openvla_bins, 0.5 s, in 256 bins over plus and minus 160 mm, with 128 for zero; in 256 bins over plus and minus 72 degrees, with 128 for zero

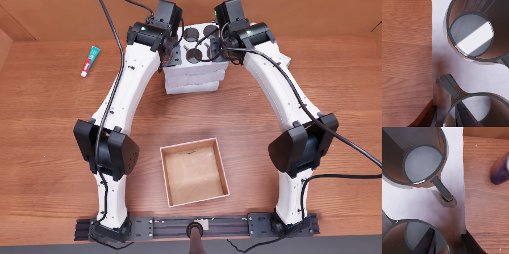R 102 -243 713, -6 -25 97, 99 -13 3, 18. L -84 -218 710, -6 -15 99, 99 -12 4, 15. Camera 795, 0 -33 -94

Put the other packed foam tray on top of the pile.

128 133 147 120 129 127 16 128 133 147 121 129 127 0
